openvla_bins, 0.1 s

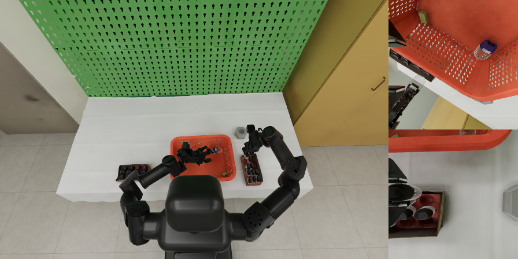R 359 156 1332, 0 48 88, 100 -3 1, 23. L 113 173 1298, 81 9 57, 34 -87 -35, 52. Camera 1403, -2 -53 -85

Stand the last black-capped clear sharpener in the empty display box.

130 129 130 126 129 127 0 127 127 128 128 128 128 130
